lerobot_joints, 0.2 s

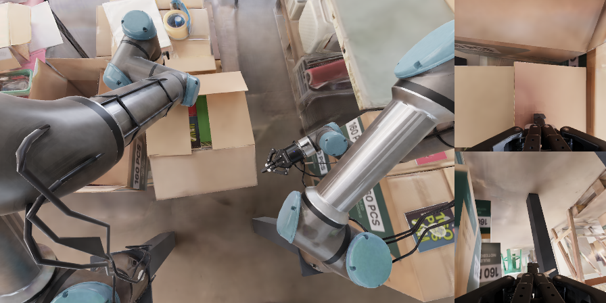R joints 50 -38 132 -126 -64 -155, 282 -215 249, -30 83 -48, -96 -26 14, 0. L joints 64 -54 101 -137 -90 64, 610 153 379, 0 0 -100, 100 1 0, 0. Camera 168 46 1150, 23 -13 -97, -15 -98 10
{"right_j1.pos": 49.7, "right_j2.pos": -38.4, "right_j3.pos": 132.4, "right_j4.pos": -126.1, "right_j5.pos": -63.9, "right_j6.pos": -155.0, "right_grip.pos": 0, "left_j1.pos": 63.7, "left_j2.pos": -54.2, "left_j3.pos": 101.2, "left_j4.pos": -136.5, "left_j5.pos": -90.1, "left_j6.pos": 63.5, "left_grip.pos": 0}

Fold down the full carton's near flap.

{"right_j1.pos": 51.6, "right_j2.pos": -33.7, "right_j3.pos": 134.6, "right_j4.pos": -131.5, "right_j5.pos": -61.5, "right_j6.pos": -155.4, "right_grip.pos": 0, "left_j1.pos": 62.5, "left_j2.pos": -50.1, "left_j3.pos": 106.2, "left_j4.pos": -145.6, "left_j5.pos": -90.1, "left_j6.pos": 62.4, "left_grip.pos": 0}
